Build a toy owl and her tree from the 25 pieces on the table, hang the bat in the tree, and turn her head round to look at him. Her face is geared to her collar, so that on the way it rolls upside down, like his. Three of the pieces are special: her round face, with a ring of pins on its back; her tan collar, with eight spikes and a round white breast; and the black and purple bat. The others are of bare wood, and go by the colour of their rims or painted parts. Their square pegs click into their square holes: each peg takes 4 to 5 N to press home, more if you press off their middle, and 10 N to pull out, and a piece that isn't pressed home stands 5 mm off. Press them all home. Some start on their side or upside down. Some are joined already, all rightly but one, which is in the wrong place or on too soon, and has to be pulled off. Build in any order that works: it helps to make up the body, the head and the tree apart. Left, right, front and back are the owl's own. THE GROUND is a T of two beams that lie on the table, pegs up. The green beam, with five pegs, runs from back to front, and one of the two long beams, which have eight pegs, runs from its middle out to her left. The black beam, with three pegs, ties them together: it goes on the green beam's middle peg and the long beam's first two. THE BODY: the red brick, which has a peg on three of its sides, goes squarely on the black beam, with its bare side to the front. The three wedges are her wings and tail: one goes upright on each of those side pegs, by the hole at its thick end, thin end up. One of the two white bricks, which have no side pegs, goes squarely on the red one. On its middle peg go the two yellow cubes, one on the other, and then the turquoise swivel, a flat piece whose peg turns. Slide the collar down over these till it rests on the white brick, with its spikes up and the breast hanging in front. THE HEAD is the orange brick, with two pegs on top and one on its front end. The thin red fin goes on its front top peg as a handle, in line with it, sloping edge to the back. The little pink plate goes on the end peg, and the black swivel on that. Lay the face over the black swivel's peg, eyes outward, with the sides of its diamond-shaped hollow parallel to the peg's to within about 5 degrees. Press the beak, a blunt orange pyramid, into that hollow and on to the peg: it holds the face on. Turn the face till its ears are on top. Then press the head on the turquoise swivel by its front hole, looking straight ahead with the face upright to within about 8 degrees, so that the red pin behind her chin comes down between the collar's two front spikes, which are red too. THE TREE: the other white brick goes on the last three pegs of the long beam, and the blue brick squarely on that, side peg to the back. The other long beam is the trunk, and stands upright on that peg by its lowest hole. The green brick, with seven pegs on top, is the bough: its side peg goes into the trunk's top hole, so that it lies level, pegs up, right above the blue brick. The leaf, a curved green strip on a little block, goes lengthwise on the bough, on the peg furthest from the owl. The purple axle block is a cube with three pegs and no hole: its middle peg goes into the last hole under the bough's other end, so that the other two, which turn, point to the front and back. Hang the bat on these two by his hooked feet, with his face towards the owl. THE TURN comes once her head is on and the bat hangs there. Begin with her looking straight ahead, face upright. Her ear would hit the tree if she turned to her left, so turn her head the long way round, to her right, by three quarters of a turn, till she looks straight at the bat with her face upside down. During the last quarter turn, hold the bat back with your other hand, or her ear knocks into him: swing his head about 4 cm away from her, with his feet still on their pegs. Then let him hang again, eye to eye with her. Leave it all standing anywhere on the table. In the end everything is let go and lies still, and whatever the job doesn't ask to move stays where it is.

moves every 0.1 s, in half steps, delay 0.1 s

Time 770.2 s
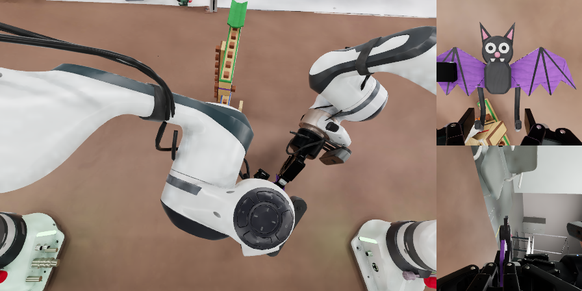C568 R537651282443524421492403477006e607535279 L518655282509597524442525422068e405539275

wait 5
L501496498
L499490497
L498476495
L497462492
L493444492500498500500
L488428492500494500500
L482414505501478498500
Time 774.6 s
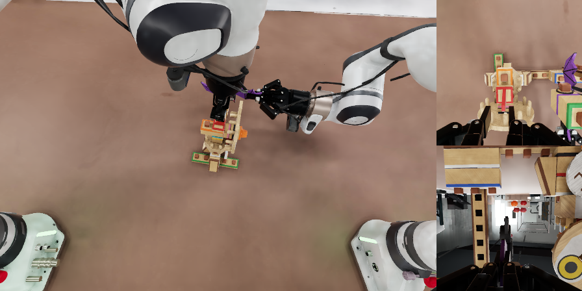C568 R522650356401499517483502401006e606543295 L502625325499600499521502598027e395535276

R478500509 L496500505502492496500
R481500509 L496500505502492496500
R483502508 L496500505504492497500
R484502506 L496500505504492497500
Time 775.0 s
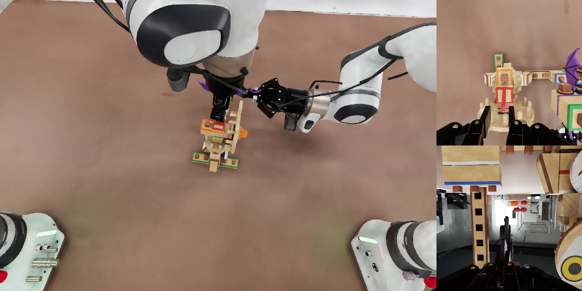C568 R521650357401499517483502401006e606543295 L502625325499600499520502598027e395535276

R484502506 L495500502504494497500
R484502506 L494498499
R486502507 L494494495
R489504504 L494492495
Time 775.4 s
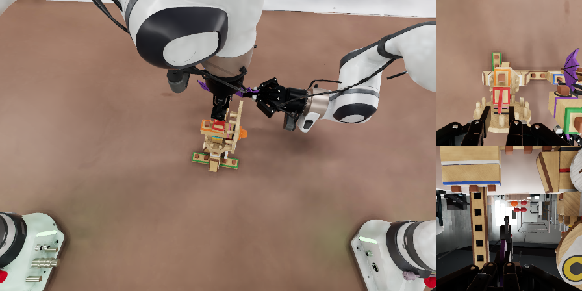C568 R520650357401500517483500401006e605543294 L502626326500600499517501598027e395535276

R496506503 L495492496
R501508503 L499496497
R503508504 L500500500
R503508504
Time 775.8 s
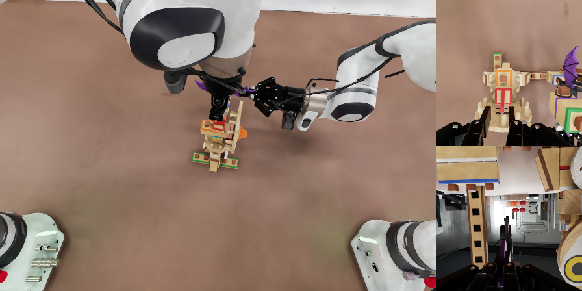C568 R518649357401500516484500401006e605543294 L501625325500600501517499599027e393534275

R503506504 L501504503
R501504503 L504504502
L504502502
L504502502
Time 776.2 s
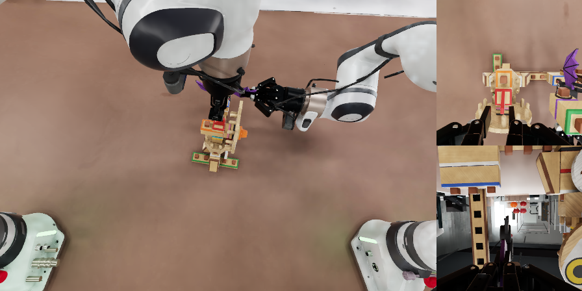C568 R519650358401500516484499401006e605543295 L501625325500600500517500599027e393534275

R499496497 L504502502
R499496497 L504502502
R499496497 L504502502
R501496498 L504502502
L504502502
L504502502
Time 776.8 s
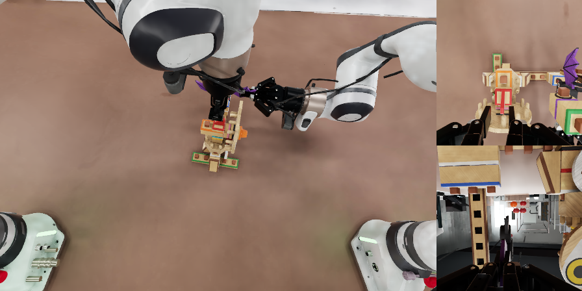C568 R519650358401500516484499401006e604544295 L501625325500600501517499599027e393534275

L504502502
L504502502
L504500502
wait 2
L504498502
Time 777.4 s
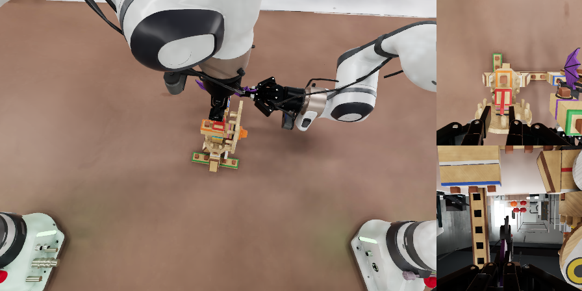C568 R519650358401500516484499401006e605544295 L501626325500600500517500599027e394534275

hold
hold
hold
hold
hold
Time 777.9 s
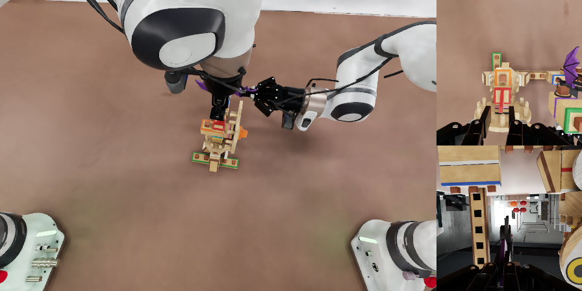C568 R519650358401500516484499401006e605544295 L502625326500600500517500599027e394534275

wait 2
R501494494504504497494
R501490489506506496494
R499476484506506496494
R499464479506506496494
R500458480504504495494
R501460483503504495494
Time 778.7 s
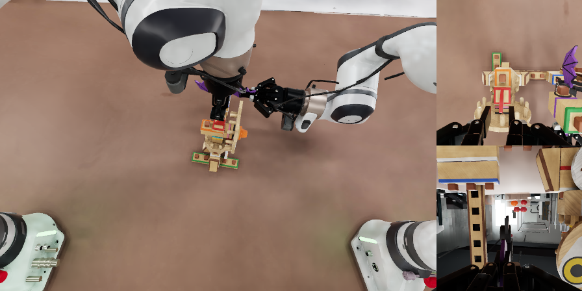C568 R518649356401499517483501401006e605542293 L502625326500600500517500599027e394534275

R503470488502504496494
R503482493
R503490495
R504496497
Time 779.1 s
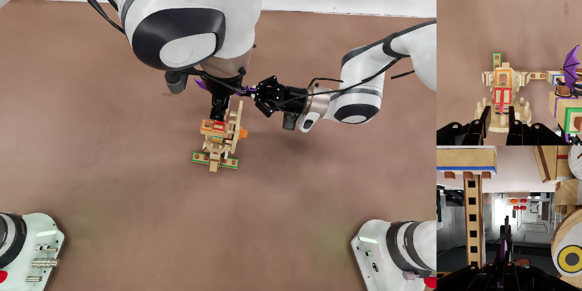C568 R518645355401499517483503402006e606540290 L502626326500600500517500599027e394534275

R501496498
R500494500
R501494498
R499492497
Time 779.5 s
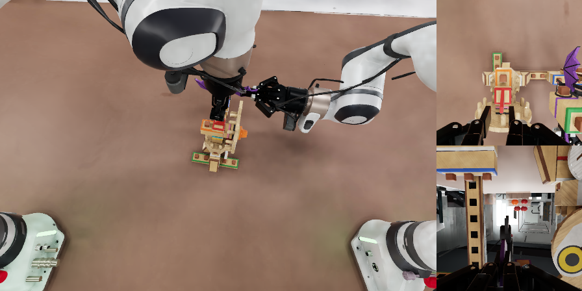C568 R519645355402500518482503402006e606539289 L502625326500600500517500598027e394534275

R499494497
hold
hold
hold
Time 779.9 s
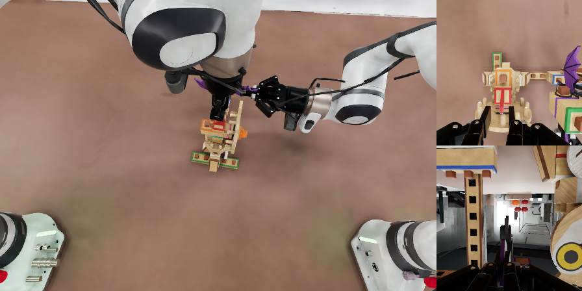C568 R518644354402501519481503402006e607538288 L502625326500600500517500598027e394534275

hold
hold
hold
hold
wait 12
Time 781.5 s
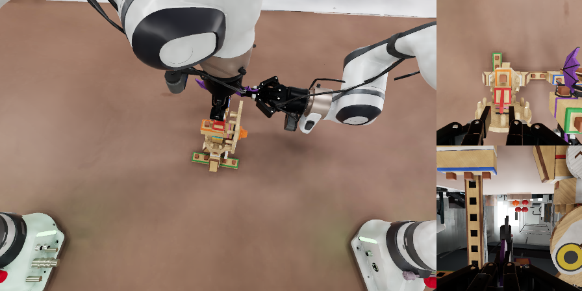C568 R519644354402501519481503402006e607538288 L502625326500600500517500599027e394534275

hold
hold
hold
hold
hold
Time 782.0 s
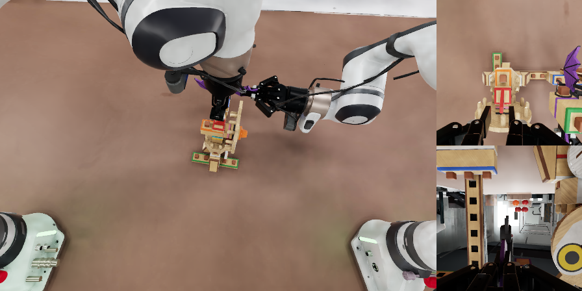C568 R518644355402501519481503402006e607539288 L502625326500600500517500599027e394534275

hold
R501498494
R501498487
R500500480
R500500476
R501500470
R502498468
R502500463
